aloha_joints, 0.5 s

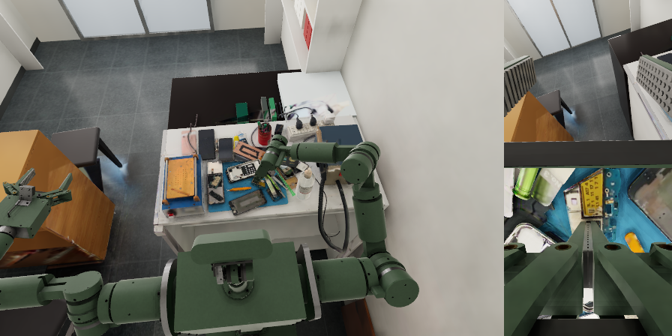R joints -131 -100 141 -84 -30 -49 3, 497 -94 24, 13 22 -97, -85 52 0, 0. L joints -138 1 58 -128 83 -99 159, 340 511 444, 94 1 -35, -10 -95 -29, 85. Camera -123 -32 1125, 53 -4 -85, -9 -100 -1
[-2.402, 0.010, 1.005, -2.241, 1.453, -1.723, 2.768, 1.00, -2.294, -1.752, 2.469, -1.472, -0.517, -0.849, 0.044, 0.00]

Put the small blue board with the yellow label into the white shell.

[-2.402, 0.010, 1.005, -2.241, 1.453, -1.723, 2.768, 1.00, -2.298, -1.761, 2.474, -1.453, -0.513, -0.860, 0.044, 0.00]
